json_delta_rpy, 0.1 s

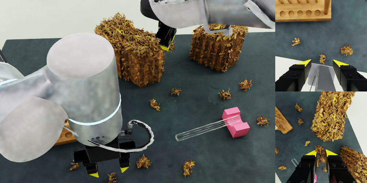R 704 -55 193, 13 4 -99, 90 -42 10, 18. L 382 103 62, 0 0 -100, 19 -98 0, 53. Camera 90 17 692, 66 2 -75, 0 -100 -3

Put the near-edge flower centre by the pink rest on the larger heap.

{"right": {"position": {"x": 11.8, "y": 7.5, "z": 4.4}, "rotation": {"roll": 0.4, "pitch": -0.4, "yaw": -1.1}, "grip": 0.00}, "left": {"grip": 0.61}}
